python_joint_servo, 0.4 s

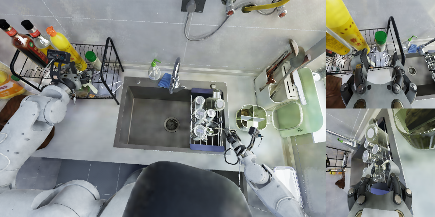R joints -54 -12 23 -110 27 -1 -7, 444 -245 61, 76 48 -43, 4 -70 -71, 29. L joints 134 -20 -154 -126 10 24 -42, 450 461 334, 88 10 -46, 12 -99 0, 64. Camera 185 38 931, 31 9 -95, 28 -96 0
right.servo_j([-0.938, -0.210, 0.404, -1.926, 0.472, -0.016, -0.124])
right.gripper.move(0.029)
left.servo_j([2.339, -0.350, -2.682, -2.196, 0.171, 0.414, -0.741])
left.gripper.move(0.064)

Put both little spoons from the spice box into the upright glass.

right.servo_j([-0.987, -0.121, 0.375, -1.966, 0.466, -0.092, -0.176])
right.gripper.move(0.030)
left.gripper.move(0.065)
